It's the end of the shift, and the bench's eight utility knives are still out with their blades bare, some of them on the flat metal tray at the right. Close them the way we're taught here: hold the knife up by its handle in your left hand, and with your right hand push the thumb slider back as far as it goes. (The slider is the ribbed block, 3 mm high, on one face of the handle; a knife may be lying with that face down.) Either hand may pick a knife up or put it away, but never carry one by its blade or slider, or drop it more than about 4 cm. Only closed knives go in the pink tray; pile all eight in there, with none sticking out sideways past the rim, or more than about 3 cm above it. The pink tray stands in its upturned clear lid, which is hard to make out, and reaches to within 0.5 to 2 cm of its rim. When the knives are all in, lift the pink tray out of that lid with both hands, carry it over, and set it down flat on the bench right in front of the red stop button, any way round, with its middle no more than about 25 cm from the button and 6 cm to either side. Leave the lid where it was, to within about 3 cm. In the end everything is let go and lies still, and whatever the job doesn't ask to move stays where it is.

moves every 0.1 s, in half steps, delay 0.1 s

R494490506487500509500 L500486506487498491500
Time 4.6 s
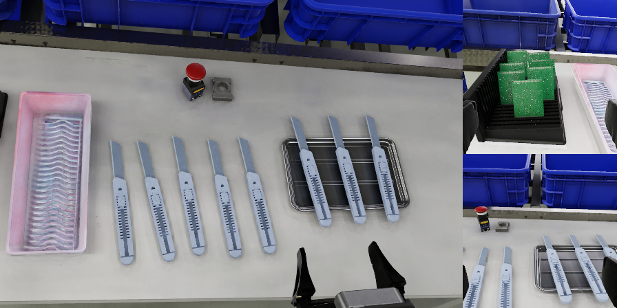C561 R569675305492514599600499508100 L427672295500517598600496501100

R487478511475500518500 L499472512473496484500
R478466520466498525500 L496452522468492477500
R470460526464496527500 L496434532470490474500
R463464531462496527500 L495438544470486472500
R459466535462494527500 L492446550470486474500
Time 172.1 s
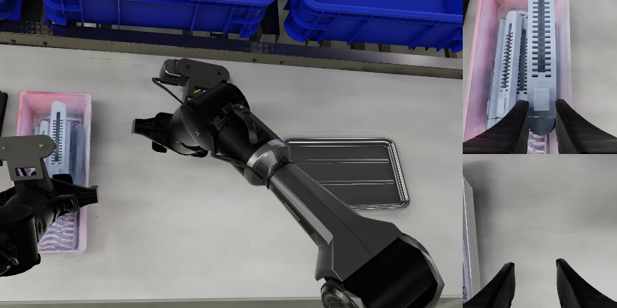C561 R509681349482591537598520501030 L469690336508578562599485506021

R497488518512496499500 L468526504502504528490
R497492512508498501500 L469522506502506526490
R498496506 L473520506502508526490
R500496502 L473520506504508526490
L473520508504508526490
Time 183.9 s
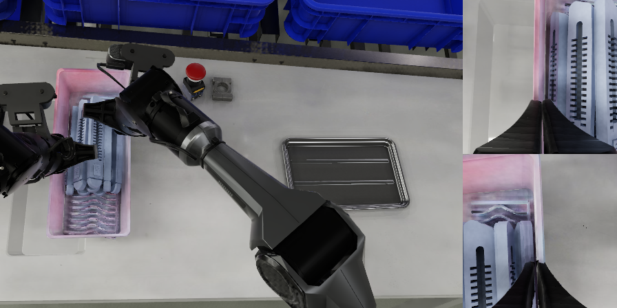C561 R495687359483590541598517503001 L471686348513588546598483505002

R564518505494500504499 L562506503494498504499
R562518505496498504499 L560506501496498506499
R562520505 L560506501496498506499
R560520505496498504499 L558506500496498506499
R560518507 L558504502496498506499
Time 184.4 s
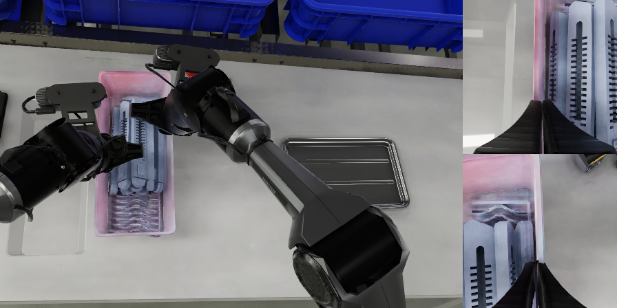C561 R511688360484591539599516503001 L488687349514588544598482504002

R558518506496498504499 L556504502495496508499
R558518506496498506499 L556504502497496508499
R556518506496498506499 L554502500497496508499
R556520504496500506499 L552502500497496508499
R554518506496500506499 L552502502497498510499
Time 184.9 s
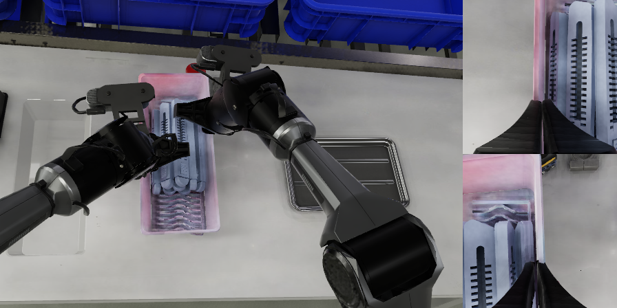C561 R527688362484592537599515504001 L504687350515589543598481506002

R548530506496500506499 L544514501497498510499
R540542505495500508499 L538524501497498510499
R518560503497500508499 L516544499497498510499
R500572502497500508499 L498556498499498510499
R486578505499500508499 L484562499499498510499
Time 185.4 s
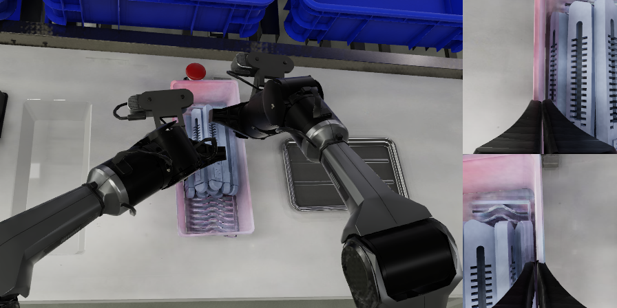C561 R538693362485592536599515504001 L515693351515590542598481506002

R479582506499502508499 L480568500499498510499
R479584506499502508499 L478570500499500510499
R479584506499502508499 L478568500501500510499
R480562504499502508499 L478546500501500510499
R480540504499502508499 L478524500501500510499
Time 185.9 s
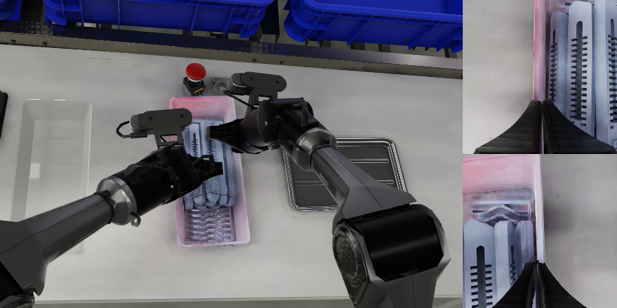C561 R538705363484592536599515505001 L515704351515590542598481507002

R480524502499504508499 L476508500499500510499
R482518503499504508499 L476504498499500510499
R482520501497504508499 L476504498499500510499
R482520501497504508499 L478504498499502510499
R484518501498504506499 L480502496499502508499
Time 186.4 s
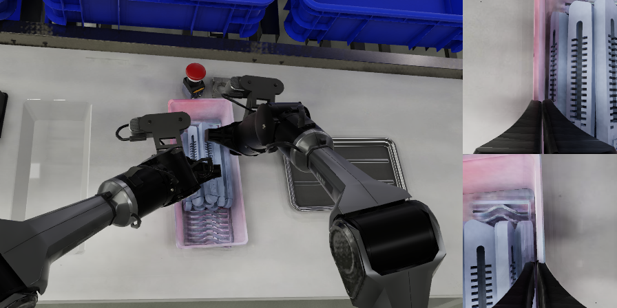C561 R537707363483592536598517505001 L514706351513590542598482507002

R488514499 L484502497499500508499
R494512500 L486502495
R498512498 L492502495
R500510498498502500523 L494502496500500502523
R500510496498502500523 L496502496498500500523
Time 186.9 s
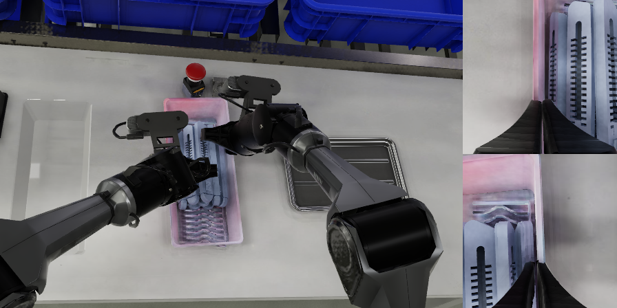C561 R536708364481591537598518504008 L512706351511590542599485507008

R500506496498500500515 L500502496498500500516
R502500496 L510494503
R502500496 L512492503
R502500496 L512492503
R502500496 L510494503
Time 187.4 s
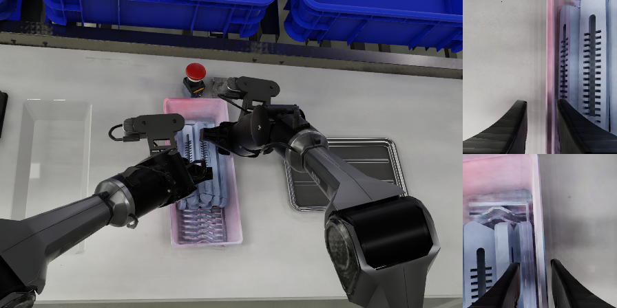C561 R535709364481591537598519503022 L511708351509591541599487508024

R502500496 L508494503
R502500496 L508496503
R502478496 L506474502
R502456496 L504454500
R502420494 L498424494
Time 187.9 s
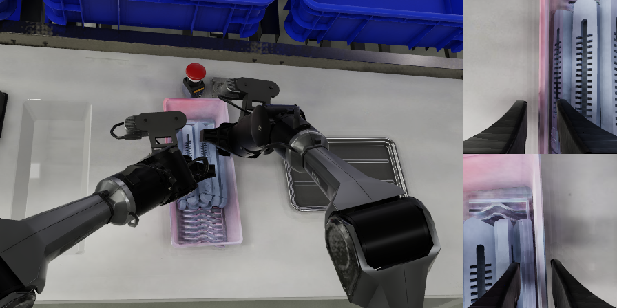C561 R535708363481592535598519504022 L512706351510591541599486507024

R504394496 L497400488
R511384493 L497390482
R513388491 L498394478
R513428493 L497432482
R510464497 L499468486
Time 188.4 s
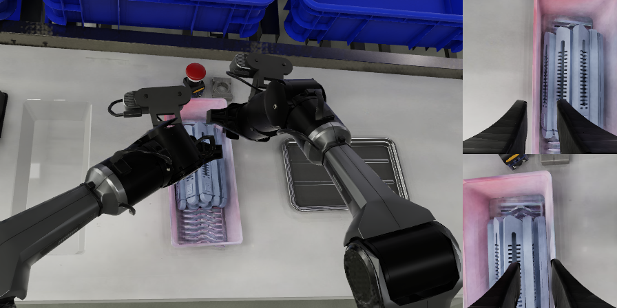C561 R535689361480591536598520505022 L511686350511590542599485508024

R508488501 L501492492
R506494502 L502500494
R506494504 L504500496
R506494504 L504500496
R504496502 L504500496
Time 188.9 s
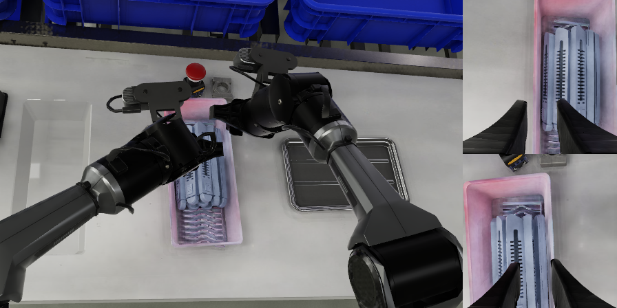C561 R536686361481592535598519504022 L511684349510590541599485507024

hold
hold
hold
hold
hold
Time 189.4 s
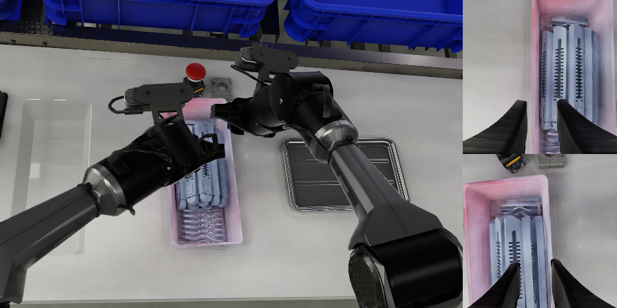C561 R537686361481591536598519504022 L512684348511591541599485507024

hold
hold
hold
hold
hold
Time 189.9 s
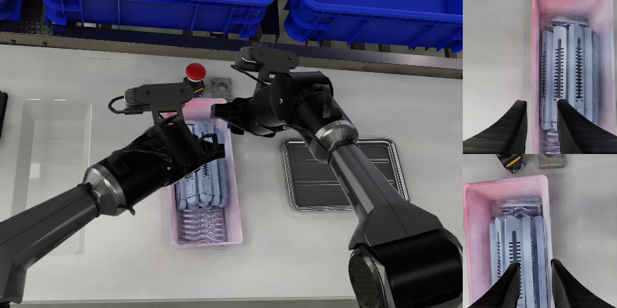C561 R537686361481591536598519504022 L512684348511591541599485507024

hold
hold
hold
hold
hold
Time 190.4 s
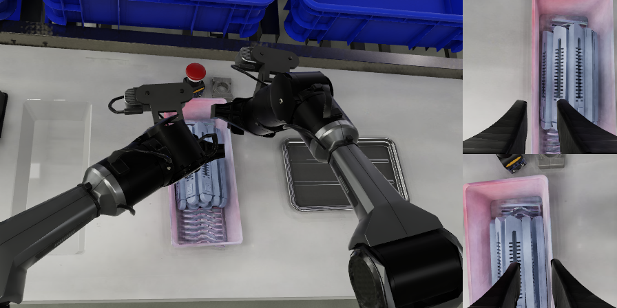C561 R537686361481591536598519504022 L512684348511591541599485507024

done
